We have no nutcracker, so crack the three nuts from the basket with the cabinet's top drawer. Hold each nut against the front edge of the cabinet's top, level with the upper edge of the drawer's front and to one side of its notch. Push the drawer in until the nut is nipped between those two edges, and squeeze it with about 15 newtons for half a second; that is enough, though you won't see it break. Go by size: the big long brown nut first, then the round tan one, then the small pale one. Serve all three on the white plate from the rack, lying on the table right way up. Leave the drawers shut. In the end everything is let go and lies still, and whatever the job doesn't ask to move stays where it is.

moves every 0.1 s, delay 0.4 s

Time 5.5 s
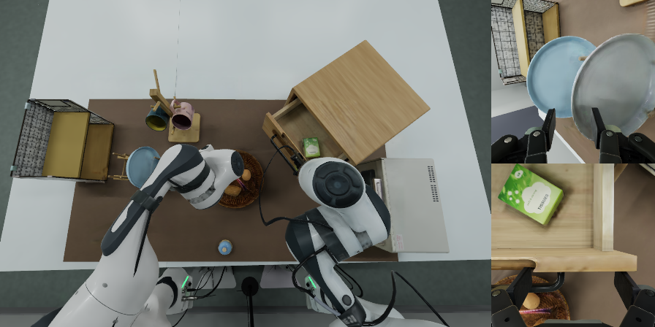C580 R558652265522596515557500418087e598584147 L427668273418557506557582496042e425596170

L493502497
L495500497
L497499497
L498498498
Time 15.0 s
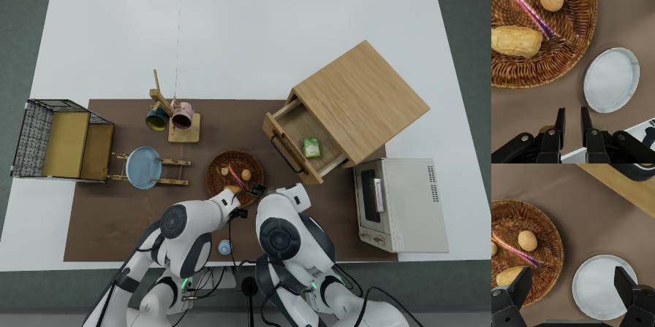C580 R531663251513596525593497464087e596583141 L500680230539592496592461493020e417586133

R483530481506449495500 L439468544513508505495
R482530481505449495500 L438475549516509506495
R481530481505449496495 L438486553520512506491
R480531482505448496495 L439493557522514507500
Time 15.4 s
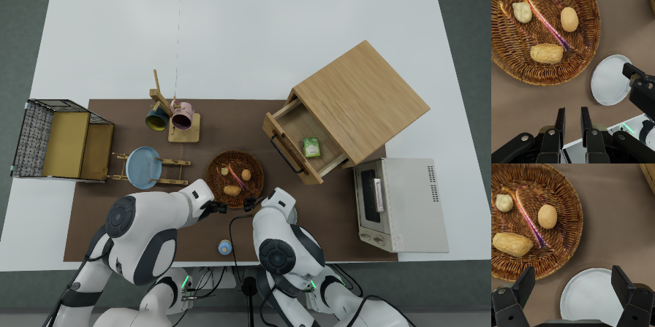C580 R522674246501594534598492520082e597583138 L482660238539592499592461490020e413586128

R478532483505449496495 L440501562526515507492
R477533485505449496500 L441507566528515508500
R480529488505455497500 L442512567529516508492
R484525491505461497500 L441516566529516509495
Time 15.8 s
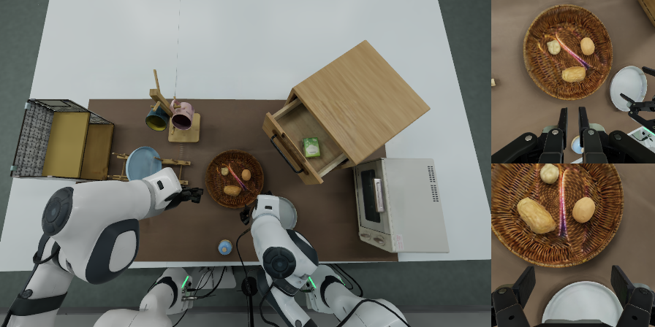C580 R515682242491593534580486559082e597583137 L466651250537593509591466477015e412586127

R492516496505474498500 L449516557526514507493
R498509499504485500500 L458514549522512506500
R501503501504492501500 L475511532515507504500
R503500502503496501500 L488509519509503503500
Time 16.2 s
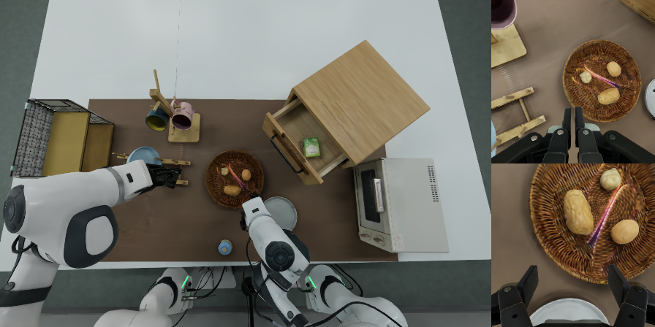C580 R507691236479594528541483589077e595584141 L448649267535589528587480455007e410586130

R503499502503497501500 L497507510505501502500
R503499502503497501500 L500507507503500501500
R503500501503498501500 L501507506
R504501499 L501507506
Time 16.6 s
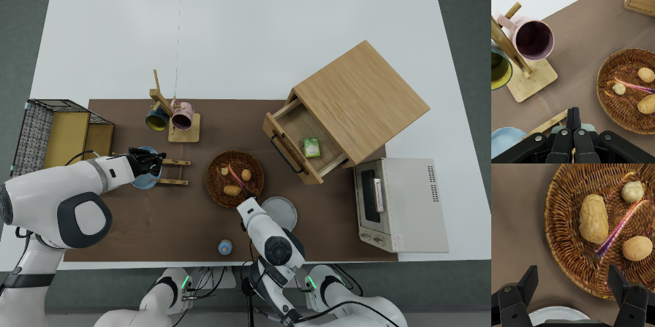C580 R504695235475594524523481596077e593584143 L433651282536583543580497440000e409586135

R503500498 L501507505
R503499498 L501506503
R502497498 L501503502
R502497499
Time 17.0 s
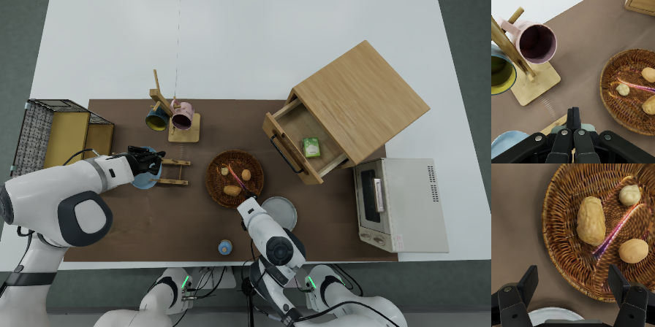C580 R504695236474593526521479596077e593584144 L432652283535582544579499439000e409586136

R501497499
R501499499
hold
hold
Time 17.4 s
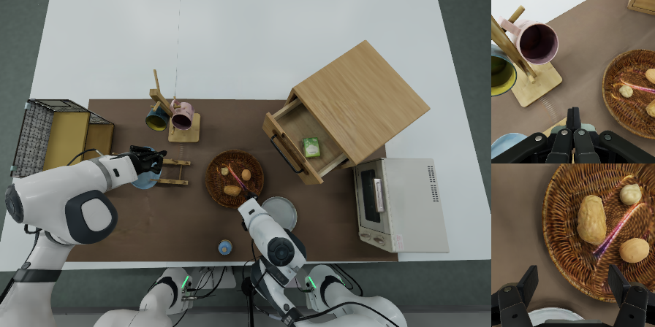C580 R505695236474593526520479596077e593584143 L433653284535582545579500439000e409586137

hold
hold
hold
R491504509495500495500
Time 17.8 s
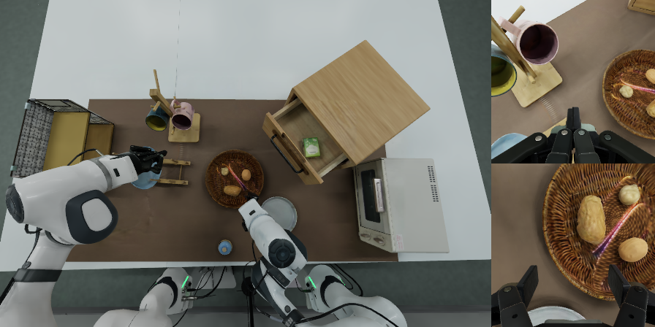C580 R505695235474593527520478595077e594584143 L433653284535582546580500439000e409586137

R481509519490500491500
R468514532485500485500
R457519545481500481500
R454527549481501481500
R455535550483502482500
R466543540488502486500
R476547530493502490500
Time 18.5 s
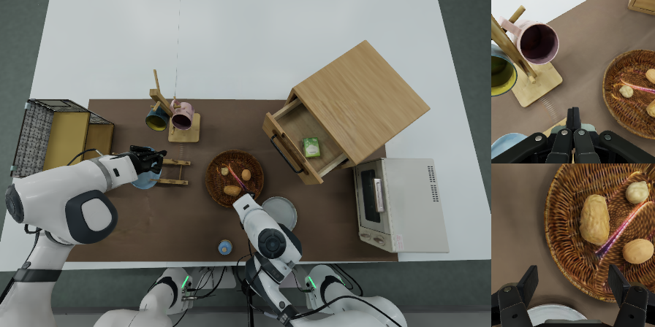C580 R502695237481597518518485597077e590586148 L433653284535582546580500439000e409586137

R486542520497502494500
R492533513498502496500
R496523510500502497500
R496516510
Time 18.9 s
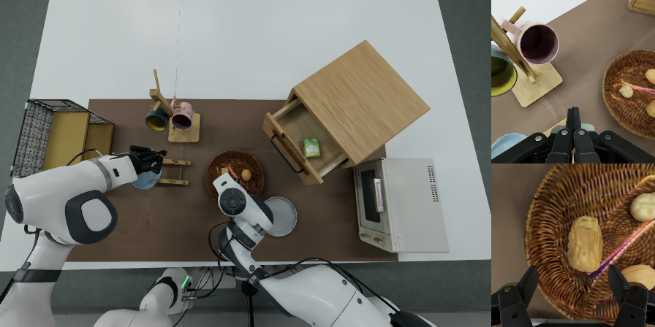C580 R492703247495600502516498599077e576596166 L433653284535582546580500439000e409586136

R496511510
R495507510
R495506510
R496505510
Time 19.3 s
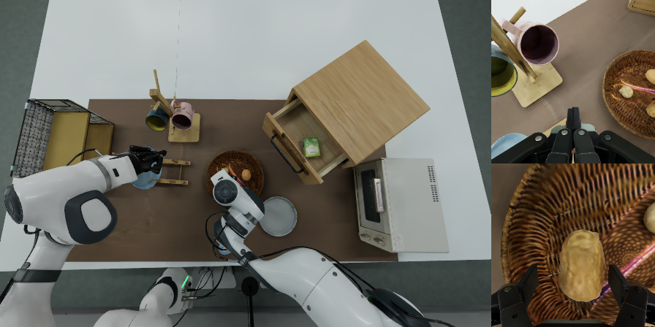C580 R491713248499600499516501599077e571601172 L433653284535582546580500439000e409586136

R496505511
R496505511
R496505509501501499460
R496504506501501500460
R498502503500501500460
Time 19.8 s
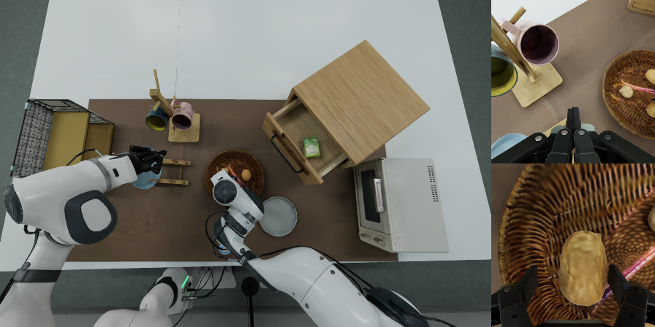C580 R491714248499600499516501599077e571602172 L433653284535582546580500439000e409586136

R499500501500500500460
R500499500500500500460
R501499499500500500460
R502499498500500500460
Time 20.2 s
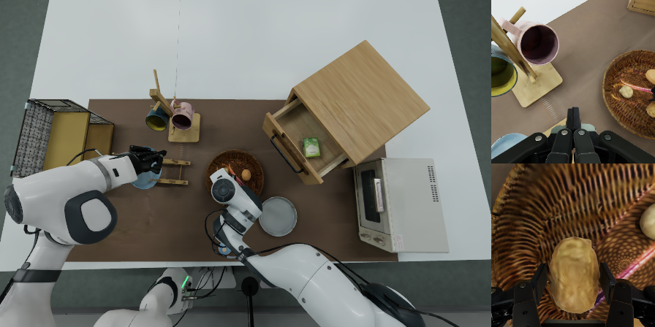C580 R490715251500600500518500598052e570604174 L433653284535582546580500439000e409586136

R502499498500500500460
R502499498
R502499498
R502499498
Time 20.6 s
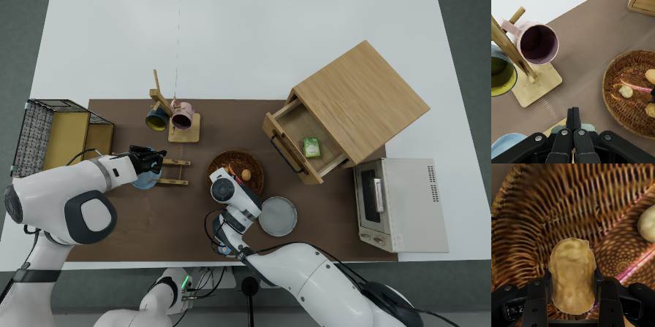C580 R489716251499600501518500598041e569604174 L433653284535582546579500439000e409586136

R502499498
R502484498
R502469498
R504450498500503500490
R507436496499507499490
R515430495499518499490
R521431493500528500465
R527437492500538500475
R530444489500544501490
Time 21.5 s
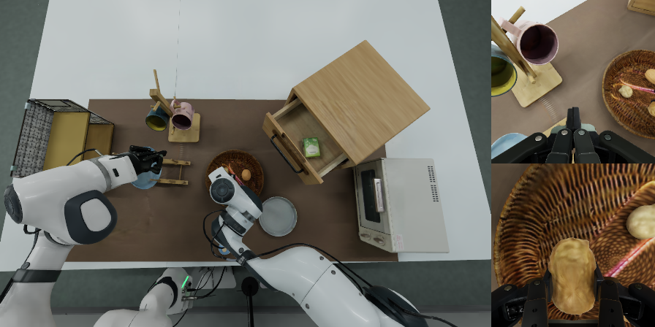C580 R489708252499600502519498598038e571602172 L433653284535582545579500439000e409586136

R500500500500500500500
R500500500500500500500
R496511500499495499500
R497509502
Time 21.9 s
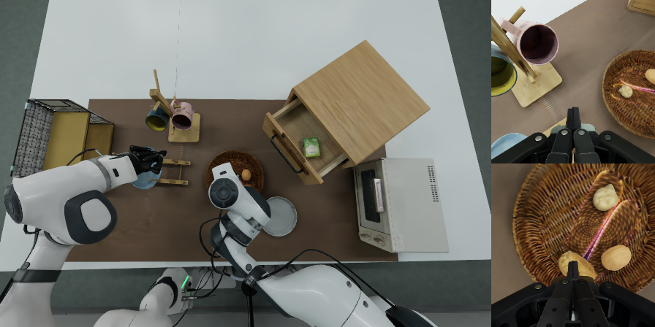C580 R494688253500600505546495589000e576596166 L433653284535582545579500439000e409586136

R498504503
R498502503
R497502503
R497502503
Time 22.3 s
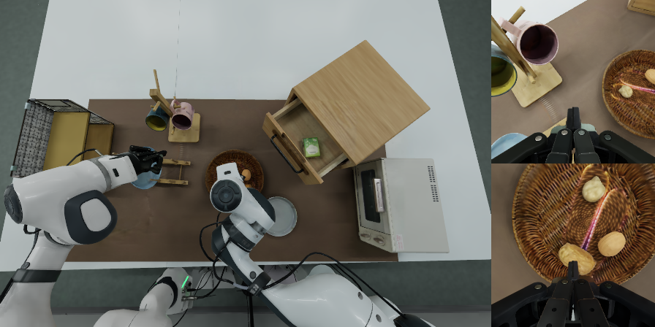C580 R496685252500600506553495585000e577594164 L433653284535582545579500439000e409586136

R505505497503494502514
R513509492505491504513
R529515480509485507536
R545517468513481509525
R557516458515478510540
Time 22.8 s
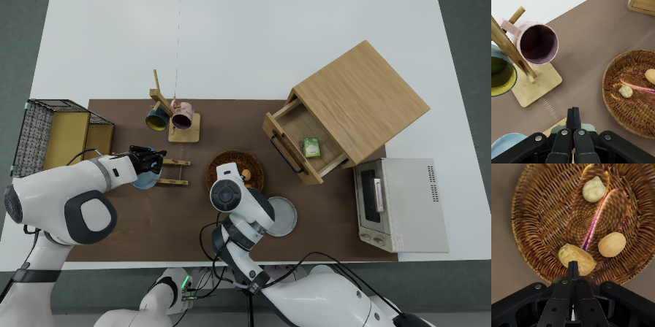C580 R495686253500600506552495585001e578594164 L433653284535582545579500439000e409586136

R565516450516477511535
R560513451513480510537
R554511455511484509525
R539505468507490506514
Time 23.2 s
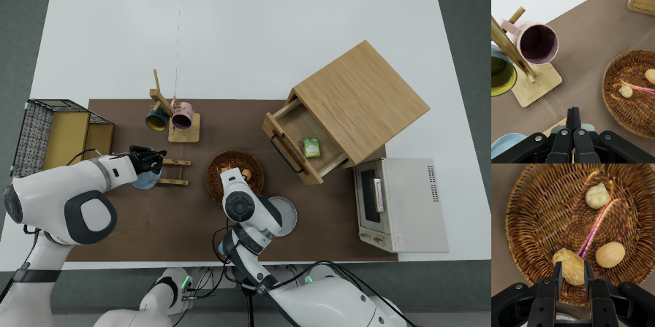C580 R498691252491598516539489591033e582591159 L433653284535582545579500439000e409586136

R526501479504495504500
R516498487502498502500
R510497492
R508498494
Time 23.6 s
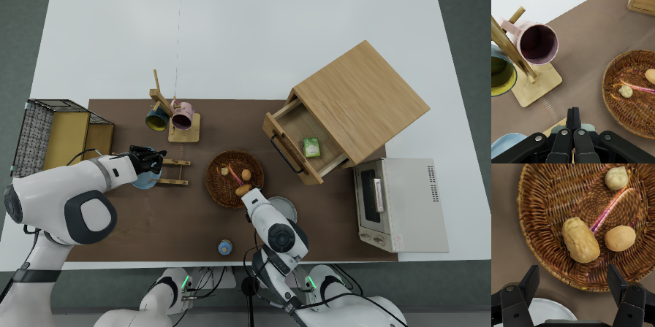C580 R511696242479594526521479595075e593585146 L433653284535582545579500439000e409586136

R507499495
R506499496
R505499497
R502499498
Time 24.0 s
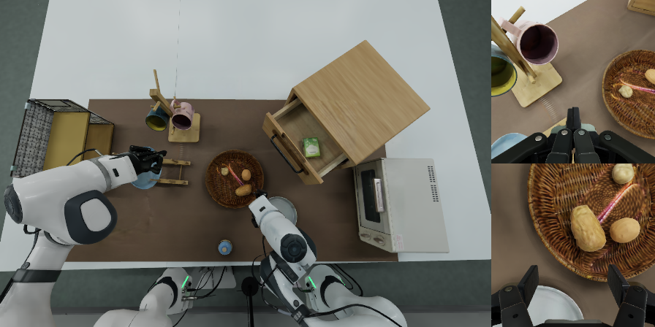C580 R515696239476593528518476595076e597584141 L433653284535582545579500439000e409586136

hold
R498500499
R498501499
hold
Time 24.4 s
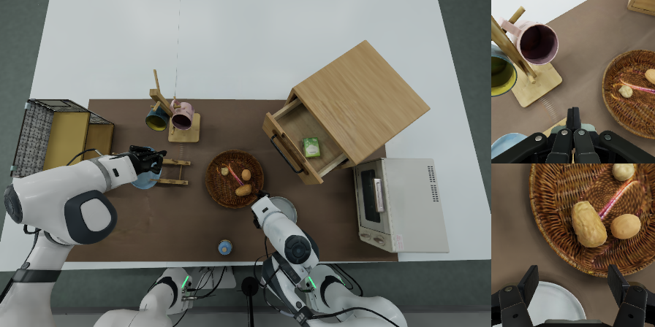C580 R516696238476593528518476595076e598583140 L433653284535582545579500439000e409586136

hold
hold
hold
R495503505497496498500
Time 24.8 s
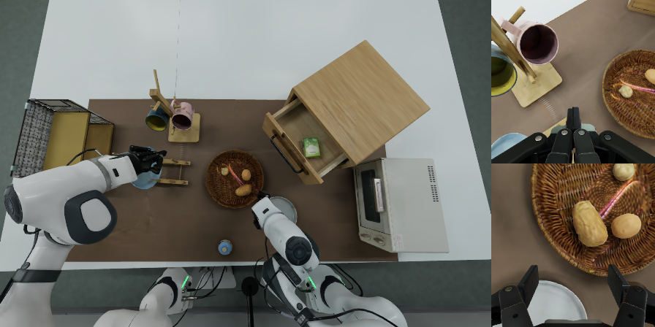C580 R517696237475593528518476595076e598583139 L433653284535582545579500439000e409586136

R491505510496492495500
R484508516493486490493
R479511522490482487493
R475513528489479485490
R474515532488478484500
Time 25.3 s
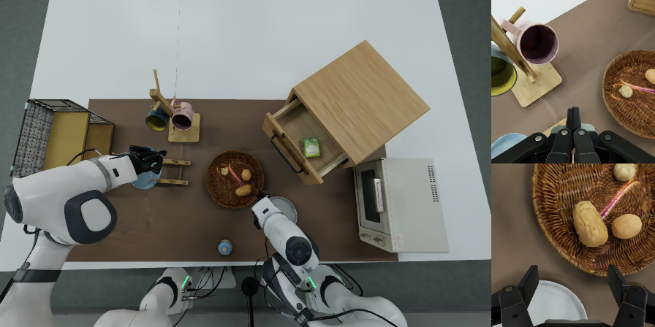C580 R517696237475593528518476596076e598583139 L433653284535582545579500439000e409586136

R474517533489477483500
R475518534489477483500
R479523532491480484500
R482527529492483485500
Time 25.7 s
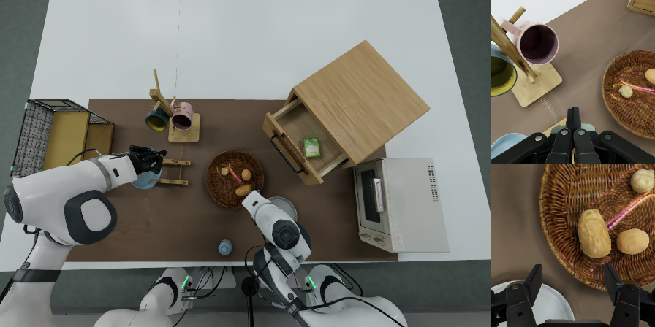C580 R512697240481597517498483598067e593585147 L433653284535582545579500439000e409586136

R488532523495488489500
R493535517497493492500
R497532512498496494500
R500528509499498495500
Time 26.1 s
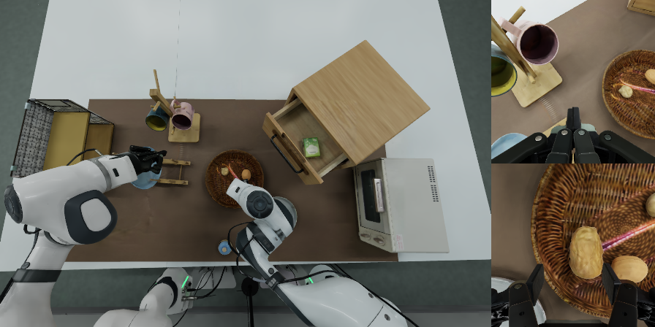C580 R506702246491600504475494597065e583590159 L433653284535582545579500439000e409586136

R500521509501498496500
R499516510502499496500
R499511510502499497500
R499507509502499497500
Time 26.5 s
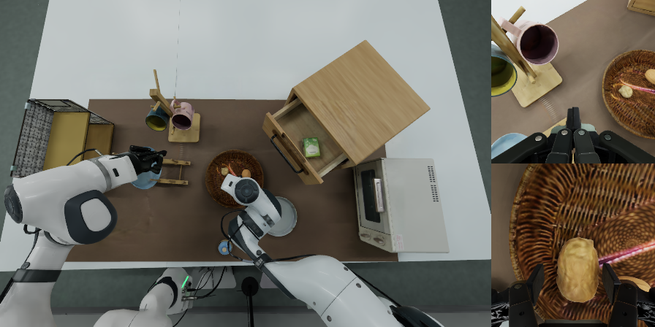C580 R503711249496600499469500595065e578596167 L433653284535582545579500439000e409586136

R499504509502499497500
R499503509502499497500
R499502509502499497500
R499503509502499497500
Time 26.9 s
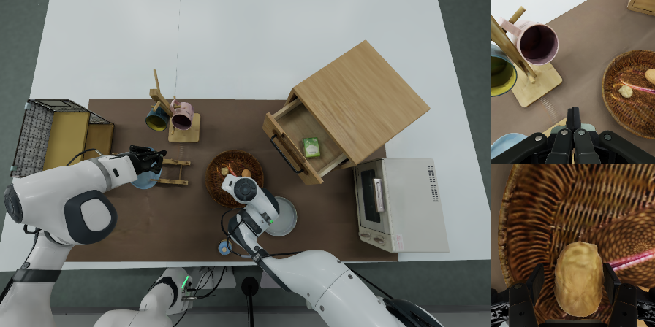C580 R504716249497600498468501595065e576598169 L433653284535582545579500439000e409586136

R499503508
R499503505
R500501502
hold
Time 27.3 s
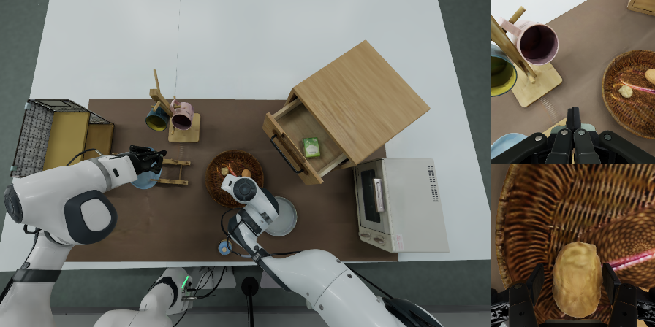C580 R503716250498600499467500595065e576598170 L433653284535582545579500439000e409586136

R501498498
R502498497
R502498497
R502499498
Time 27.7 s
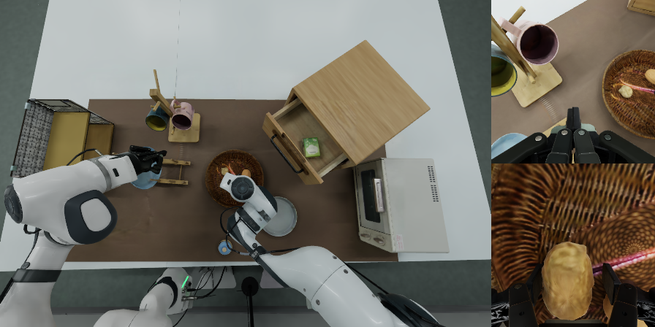C580 R503717252499600500467499594065e575599171 L433653284535582545579500439000e409586136

R502499499
R502499499
R502499500
R502499500
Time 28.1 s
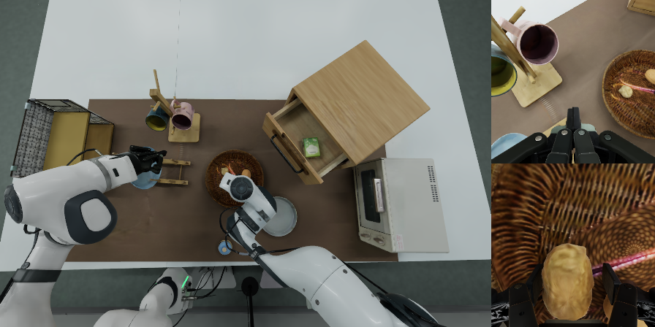C580 R503717252499600500467500595065e575599171 L433653284535582545580500439000e409586136

R502499500
R501499500
R501499499
hold
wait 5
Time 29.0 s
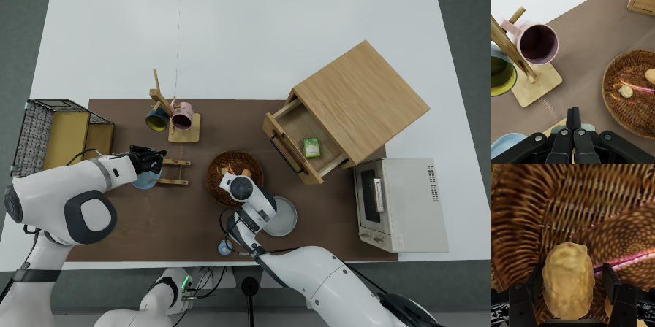C580 R503717252500600500467500595065e575599171 L433653284535582545580500439000e409586136

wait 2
R503498497500501500500
R504495495
R504495495
R503496496
R502498497
R502500497
R501501498500502500460
R501501498500502500460
